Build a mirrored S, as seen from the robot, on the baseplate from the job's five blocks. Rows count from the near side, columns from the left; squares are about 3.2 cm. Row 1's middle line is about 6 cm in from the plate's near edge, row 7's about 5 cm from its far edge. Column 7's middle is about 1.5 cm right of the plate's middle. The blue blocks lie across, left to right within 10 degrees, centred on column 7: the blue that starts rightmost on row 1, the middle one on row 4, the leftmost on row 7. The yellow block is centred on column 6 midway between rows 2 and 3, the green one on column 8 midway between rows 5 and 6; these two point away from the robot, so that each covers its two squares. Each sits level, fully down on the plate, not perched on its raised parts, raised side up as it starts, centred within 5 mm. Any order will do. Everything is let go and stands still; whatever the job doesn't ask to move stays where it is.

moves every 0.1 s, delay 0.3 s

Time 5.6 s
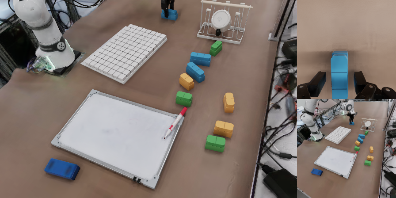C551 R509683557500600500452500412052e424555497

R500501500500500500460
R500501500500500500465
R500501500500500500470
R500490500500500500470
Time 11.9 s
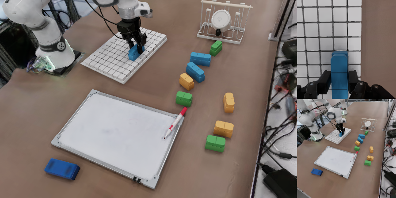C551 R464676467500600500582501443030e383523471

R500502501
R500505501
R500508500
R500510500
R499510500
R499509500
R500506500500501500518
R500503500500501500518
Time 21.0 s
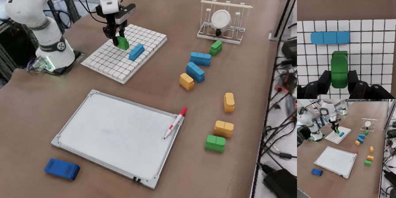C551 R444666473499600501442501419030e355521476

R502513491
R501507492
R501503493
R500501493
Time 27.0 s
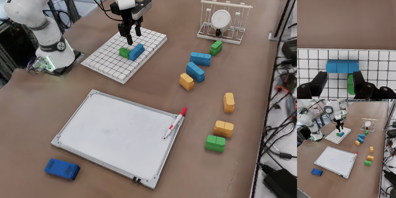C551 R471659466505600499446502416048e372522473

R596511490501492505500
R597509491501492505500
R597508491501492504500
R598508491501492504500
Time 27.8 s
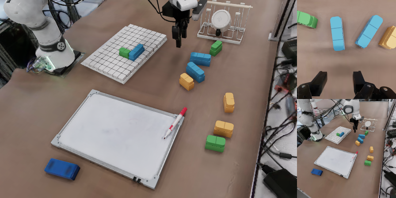C551 R525662456503600500458501409048e414541464

R522525495500495503500
R511518498501495503500
R506509502501495503500
R503503504501496502500
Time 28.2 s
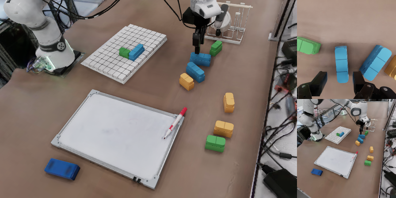C551 R540671451502600499461500408048e427554462

R501499507501497502500
R500497509501497502500
R499497511501497502500
R499497511501498502500
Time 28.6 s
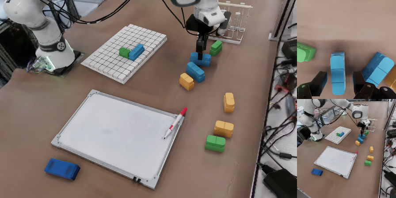C551 R542674448502600500463500407048e430559460

R499497511501498502500
R499497511501498502500
R499501511
R500505509
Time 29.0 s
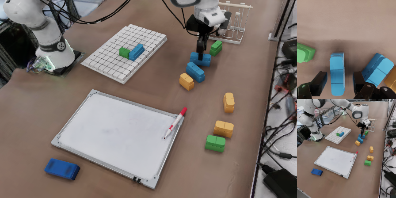C551 R542674448502600500463500407048e430559460

R500506506
R500505504
R501502503
R501500503
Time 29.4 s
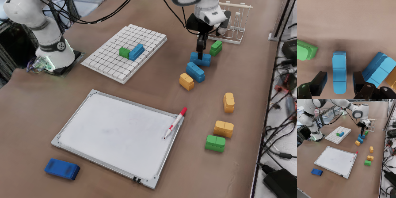C551 R541675450500600500465500406048e430559461

R501499503
R501500503
R500500502
hold
hold
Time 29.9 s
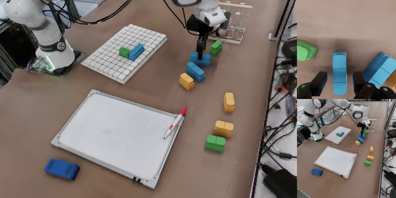C551 R541675450500600500465500406048e430560461

hold
R501507501
R503514502
R503520502
R504523501
R504520500
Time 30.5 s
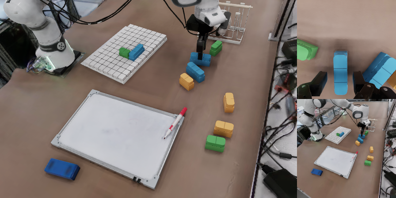C551 R541676450500600500465500406048e431561461

R504516499
R505509498
R505504498
R505501498499500498460
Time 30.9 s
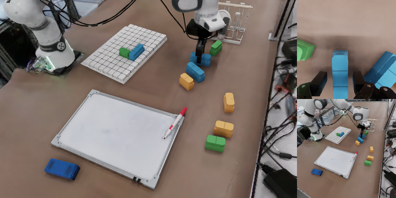C551 R540683451498600501465500406048e432563461

R505500498499500498460
R505501498499500498460
R505501498499500498462
R504501497499500498469
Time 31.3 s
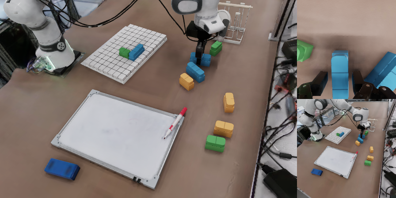C551 R540684451498600501465500406038e433564461

R503502498499500498470
R502489498499500499470
R500477499
R495460501
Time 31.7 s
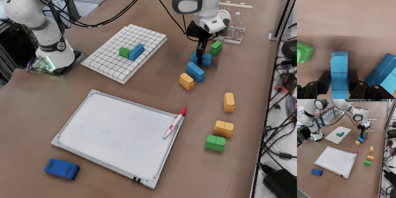C551 R542683451499600500465500406030e433564461

R488444503500499501490
R460444511500493502490
R434450519500487503490
R406465528501478504490
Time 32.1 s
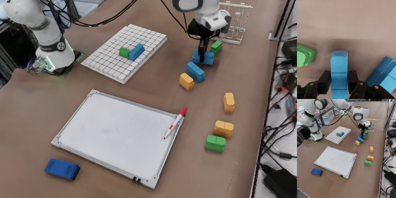C551 R544677450502600500465500406030e431561461

R390477534501471503490
R381484536501467502490
R377488534500465501490
R376488532500465500490
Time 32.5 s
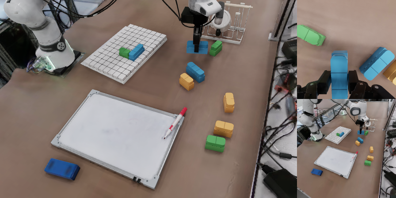C551 R530666456501600500483500401030e420547464

R377488531500464500490
R379487529500464499490
R381487528499464499490
R383488526499464498490
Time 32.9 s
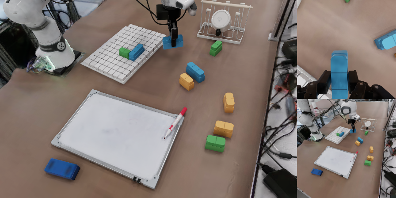C551 R502665467499600501520501402030e401532468

R385488524498465498490
R388491523498466497490
R390492523498467497490
R408501516498474496490
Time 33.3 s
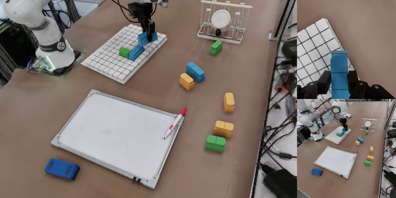C551 R472664478498600503554504416030e378523474

R426509508497482496490
R459518495498488496490
R484525487498492497490
R499524486499495499490
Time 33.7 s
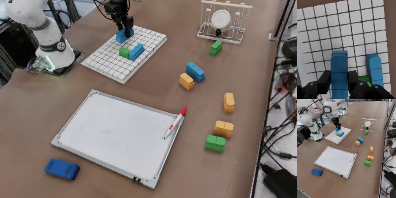C551 R446664487498600502576503435030e358521479

R504523487499496500490
R504519487499497501490
R504515488
R503509489
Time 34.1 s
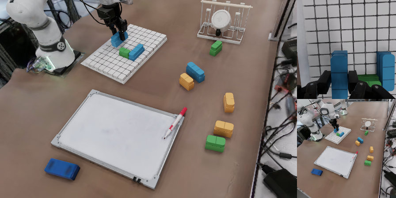C551 R443669485501600501580500440030e355521479

R502505490
R500503491
R499502491
R499501491
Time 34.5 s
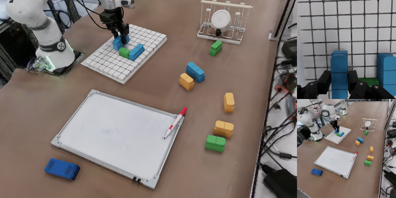C551 R444673484500600502581501441030e361521478

R498501492
R499502495
R499503498
R499503500
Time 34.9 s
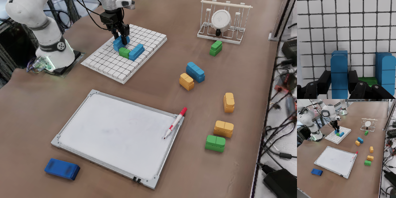C551 R445673483500600501581500441030e362521478

R500502501
hold
hold
hold
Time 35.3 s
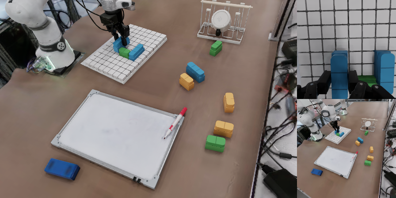C551 R444673482500600500581500442030e362521478

hold
hold
hold
hold
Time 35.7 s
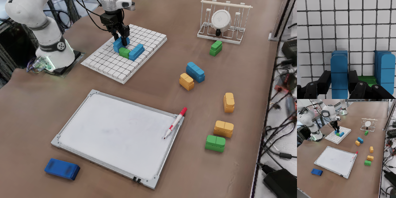C551 R444674482500600500582500442030e363521478

R495501498
R492502496500499500490
R490502495
R491502495
R493501496
R498501496
R501501496
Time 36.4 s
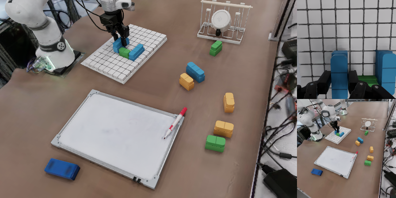C551 R443674482499600500582501442030e363521478

R502502496
R502503497
R501504497
R501505498
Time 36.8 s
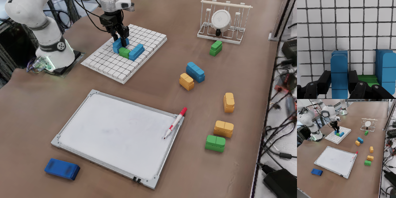C551 R444674481500600500582500442030e363521478

R501505498
R501504499
R501503499
R500502499
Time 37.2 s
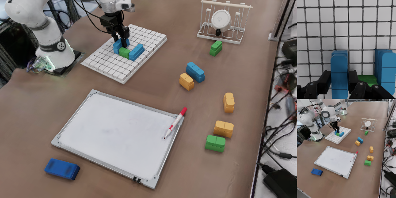C551 R444675481500600500582500442030e364521478

R500502499
R500502499
R500502499
R500503499
R500504499
R500504499
R500504499
R500504499
R500504499
R500504499
R500504499
